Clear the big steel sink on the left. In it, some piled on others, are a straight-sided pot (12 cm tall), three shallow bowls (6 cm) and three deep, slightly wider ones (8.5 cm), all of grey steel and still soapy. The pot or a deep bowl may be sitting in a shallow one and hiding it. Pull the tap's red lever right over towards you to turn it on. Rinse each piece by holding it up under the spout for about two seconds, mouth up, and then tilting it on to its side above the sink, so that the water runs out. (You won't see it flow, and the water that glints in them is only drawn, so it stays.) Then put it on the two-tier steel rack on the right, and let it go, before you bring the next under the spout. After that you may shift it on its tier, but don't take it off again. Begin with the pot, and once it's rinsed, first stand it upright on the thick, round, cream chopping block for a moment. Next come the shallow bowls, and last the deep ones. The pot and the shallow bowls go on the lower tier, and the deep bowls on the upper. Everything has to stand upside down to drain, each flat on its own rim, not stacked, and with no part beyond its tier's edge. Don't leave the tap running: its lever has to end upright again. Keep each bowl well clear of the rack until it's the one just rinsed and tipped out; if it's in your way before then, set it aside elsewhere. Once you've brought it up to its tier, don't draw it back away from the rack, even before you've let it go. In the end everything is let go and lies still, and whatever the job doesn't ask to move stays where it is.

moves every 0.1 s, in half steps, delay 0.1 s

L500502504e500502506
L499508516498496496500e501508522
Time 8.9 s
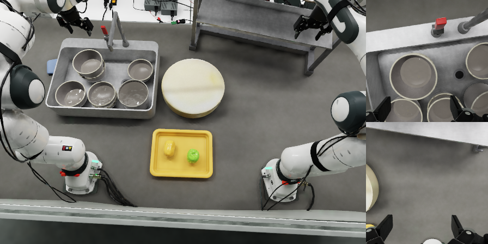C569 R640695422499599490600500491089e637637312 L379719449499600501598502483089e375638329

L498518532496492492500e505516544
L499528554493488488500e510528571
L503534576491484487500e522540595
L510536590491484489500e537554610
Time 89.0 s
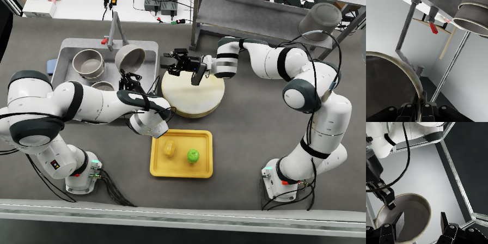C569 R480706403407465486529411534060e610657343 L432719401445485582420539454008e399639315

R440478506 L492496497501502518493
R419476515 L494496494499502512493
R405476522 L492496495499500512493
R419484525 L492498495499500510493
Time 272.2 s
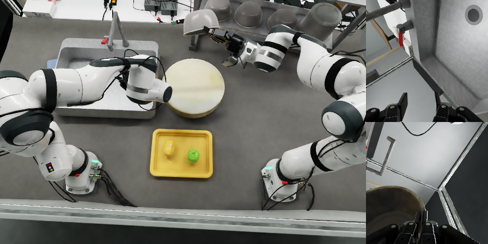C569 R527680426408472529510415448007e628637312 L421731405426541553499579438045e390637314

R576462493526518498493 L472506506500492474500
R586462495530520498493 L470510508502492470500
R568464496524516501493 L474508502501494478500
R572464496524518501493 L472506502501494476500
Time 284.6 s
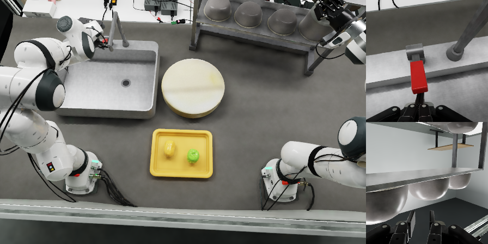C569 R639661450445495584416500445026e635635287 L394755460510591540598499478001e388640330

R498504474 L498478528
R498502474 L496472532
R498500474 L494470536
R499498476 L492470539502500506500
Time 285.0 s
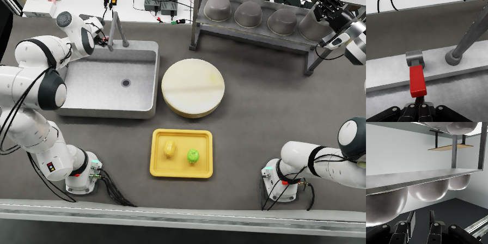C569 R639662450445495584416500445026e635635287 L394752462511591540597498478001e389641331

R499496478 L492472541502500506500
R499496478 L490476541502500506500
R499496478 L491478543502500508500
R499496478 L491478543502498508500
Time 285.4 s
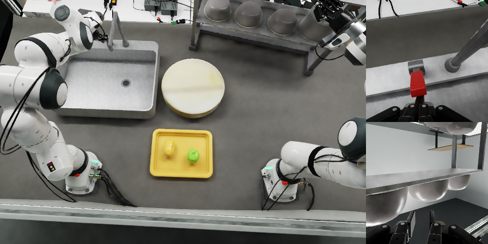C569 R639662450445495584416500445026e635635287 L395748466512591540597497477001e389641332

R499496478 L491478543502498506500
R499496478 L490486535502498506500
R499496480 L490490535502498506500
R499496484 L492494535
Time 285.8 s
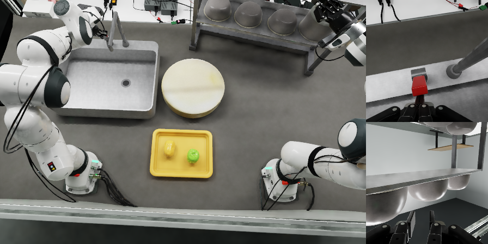C569 R639662448446495584416500445026e634635286 L394745470511591540597498477001e391642333

R497496490 L494496536
L494496536
L496498538
R500500506 L496498538
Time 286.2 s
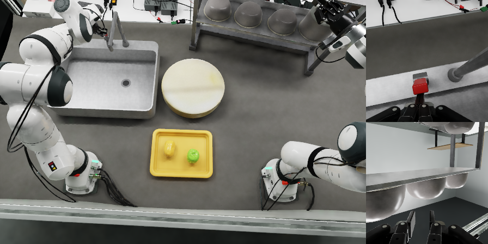C569 R639661446445494583416500445026e634635284 L394744472510591540597499477001e392643335

R500500506 L496500534
R502500506 L496502528
R502500506 L495502522
R502500506 L497504518
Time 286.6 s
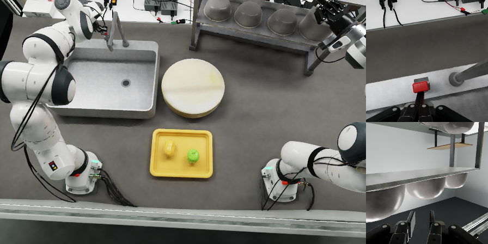C569 R639661446445494583417500445026e634635284 L394743475510591540598499478001e393644337

R502500506 L497504516
R500500506 L497504514
R500500506 L497504514
R500502506 L497504514
R500502506 L497504514
R500502506 L497504514
R500502506 L497504514
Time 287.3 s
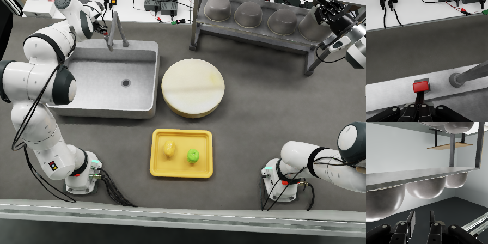C569 R639661446445494583417500445026e634635284 L394743476510591540598499478001e394644337

R500502506 L497504510
R500502506 L497502508
R500502506 L498500504
R500502506 L498498504
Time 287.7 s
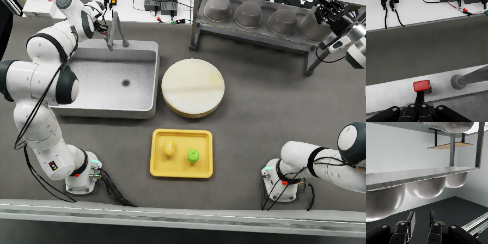C569 R639661446445494583416500445026e634635284 L394744477509591540598500479001e395645338

R500502506 L500496504
R500502506 L500496504
R500502506 L500496504
R500502506 L500496504
R500502506 L500496504
R500500506 L500496504
R500498504 L500496504
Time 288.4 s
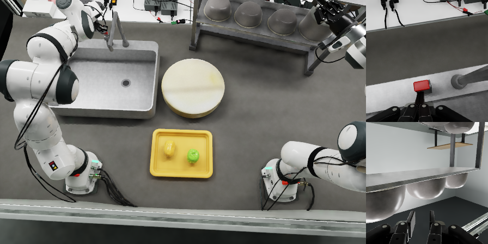C569 R639662446445494583417500445026e634635284 L394744477509591540598500478001e395645338

R500496504 L500496504
R500494504 L500496504
R497494488500500500540 L489488477492494500540
R492494472500500500540 L477478449484488503540
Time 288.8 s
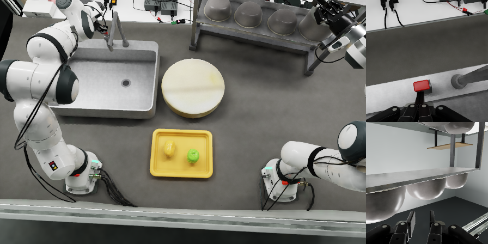C569 R639662446445494583417500445027e634635284 L394744477509591540598500478001e395645338

R492494464500500500540 L472472434480484503540
R487496449500500500540 L473470420476482503540
R486496439500500500536 L481474415476484499540
R484494435500500500524 L483480415478486499540
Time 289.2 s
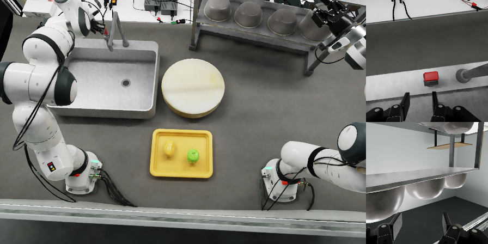C569 R638662445445494583417500445072e634636283 L389740472504594534599502485044e394644335

R486494441500500498511 L486488429482490499539
R489494453 L488494433486492499527
R492496464 L490500436486494499514
R494500472 L492502438486494499500
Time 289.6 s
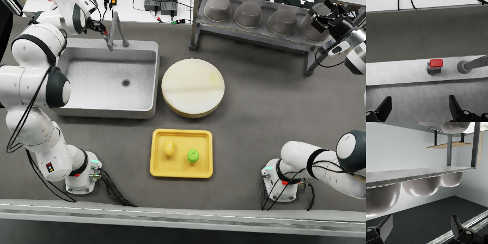C569 R637661440445493583417501445089e632636278 L387737467502596528600501490088e391642332

R495502476 L494504438486494499500
R497502480 L494504440488494499500
R497500482 L492502442488494499500
R497500484 L492504442488494499500
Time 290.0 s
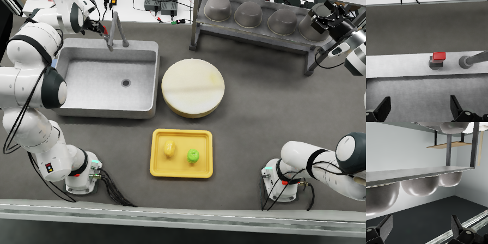C569 R637661439445493583416501445089e632637277 L386736464500597525600501493090e389641331

R497500484 L495506446490496499500
R497500484 L497508452492496498500
R497500484 L499510456492498498500
R497500484 L501512458492498498500
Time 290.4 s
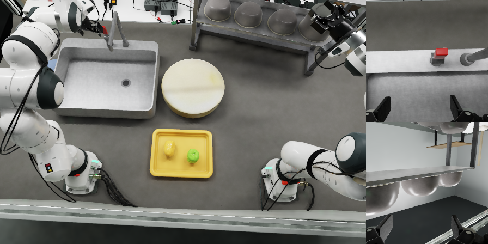C569 R637661439445493583416501445089e631637277 L385735462500597523600501494090e387640330

R497502488 L499512458494498498500
R498502492 L500510460494498498500
R500504496 L500510462494500498500
R500506500 L500510462494500498500
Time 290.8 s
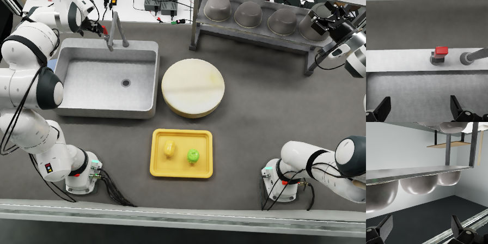C569 R637661437445492583416501445089e631637275 L385735462500597523600501495090e387640330

R500506500 L500512462494500498500
R500506500 L500512462494500498500
R500504500 L500512462494500498500
R500504500 L500512462494500498500
L500510462494500498500
L500508466
L501500476
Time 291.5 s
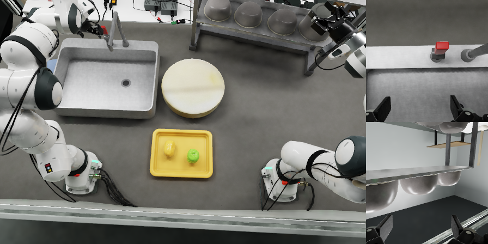C569 R636661437445493583416501445089e631637275 L385736459500598521600501495090e386639329

L499496484
L497494488
L497494490
L500494492
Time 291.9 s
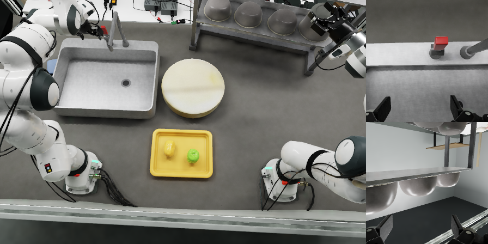C569 R636661437445494583417501444089e631637275 L385737458500598520600501495090e384639328

R502498504 L500496492
R502498504 L498496494
L498498494
L498498494
L498498494
L498496494
L498496494
L498496496
L498496496
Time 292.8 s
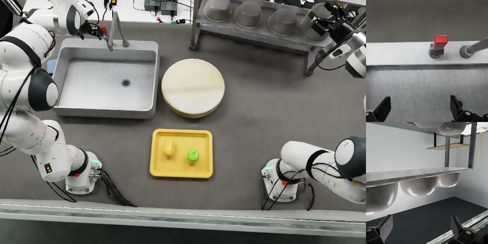C569 R637661437445494583417501445089e631637275 L385737457501598520600500495090e384639328

L498496496
L498496496
L498496496
L498496496
L500498496
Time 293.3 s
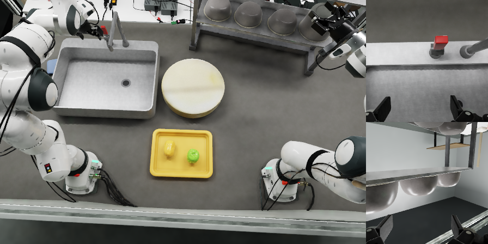C569 R637661437445494583417501445089e631637275 L385736457500598520600501495090e383639328

L500498496
hold
hold
hold
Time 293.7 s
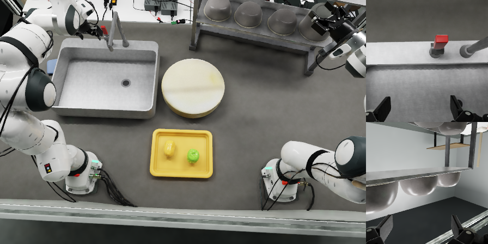C569 R637661437445494583417501445089e631637275 L385736457501598520600500495090e382638327

hold
hold
hold
hold
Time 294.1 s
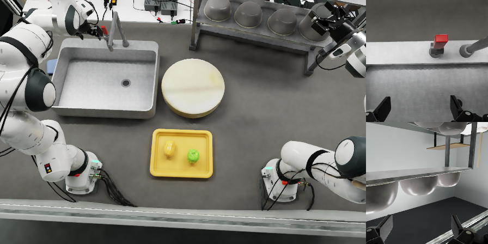C569 R637661437445494583417501445089e631637275 L385736457501598520600500495090e382638327

hold
hold
hold
hold
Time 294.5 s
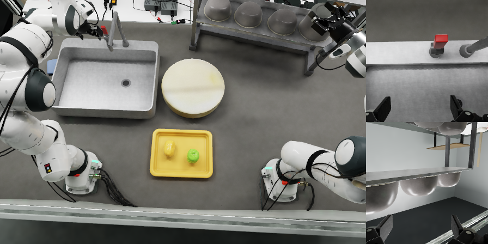C569 R637661437445494583417501445089e631637275 L385736457501598520600500495090e382638327

hold
hold
hold
hold
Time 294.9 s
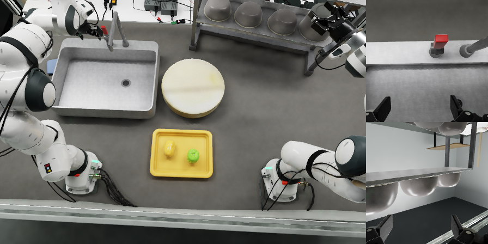C569 R637661437445494583417500445089e631637275 L385736457501598520600500495090e382638327

done
